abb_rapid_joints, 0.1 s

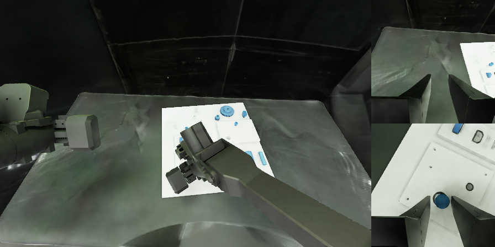R joints 34 103 68 -29 0 0, 345 -18 53, 35 24 -91, 56 -83 0, 25. L joints 1 70 73 -45 1 -1, 352 253 267, 75 0 -66, 2 -100 2, 21. Camera 153 -3 551, 59 2 -81, 2 -100 -1
T_ROB_R: MoveAbsJ [33.7,103.3,67.6,-29.3,-0.5,-0.2], vmax, fine, tool0;
T_ROB_R: g_MoveTo 24.9;
T_ROB_L: MoveAbsJ [1.3,70.2,73.2,-44.6,1.2,-1.1], vmax, fine, tool0;
T_ROB_L: g_MoveTo 21.3;

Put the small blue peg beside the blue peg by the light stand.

T_ROB_R: MoveAbsJ [33.7,101.5,68.9,-32.4,-0.6,-0.2], vmax, fine, tool0;
T_ROB_R: g_MoveTo 26.0;
T_ROB_L: g_MoveTo 21.4;
